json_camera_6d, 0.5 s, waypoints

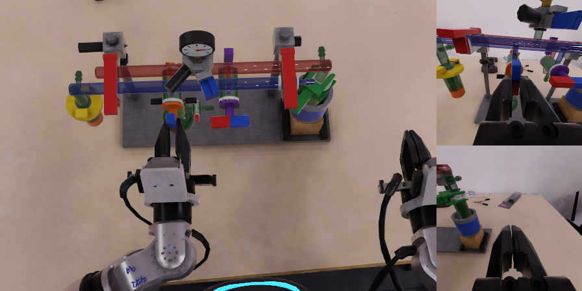R 261 -10 800, -8 -90 42, 100 -8 2, 3. L -60 -25 784, -2 -96 29, 100 -4 -6, 11. Camera 927, 0 -28 -96
{"right": {"position": [0.261, -0.010, 0.800], "rotation": [-0.011, -0.425, -0.905, 0.997, -0.077, 0.024], "gripper": 0.003}, "left": {"position": [-0.060, -0.025, 0.784], "rotation": [-0.072, -0.291, -0.954, 0.997, -0.040, -0.063], "gripper": 0.011}}

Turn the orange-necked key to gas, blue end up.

{"right": {"position": [0.260, -0.009, 0.800], "rotation": [-0.011, -0.425, -0.905, 0.997, -0.078, 0.024], "gripper": 0.002}, "left": {"position": [-0.060, -0.024, 0.784], "rotation": [-0.007, -0.277, -0.961, 1.000, -0.023, -0.001], "gripper": 0.000}}
